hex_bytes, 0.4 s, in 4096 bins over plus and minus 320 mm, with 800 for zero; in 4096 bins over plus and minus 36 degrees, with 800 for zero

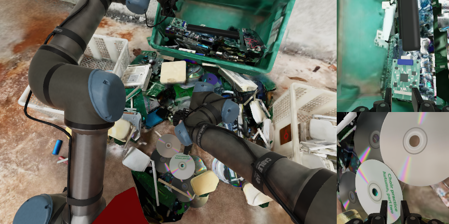R 82 733 150, -19 77 -61, 22 64 73, 20. L 26 478 775, 39 85 36, -27 48 -84, 30. Camera 773, 0 90 43, 100 0 0

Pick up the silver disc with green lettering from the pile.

800800800800800800C4F85190C77B5DC840674A75
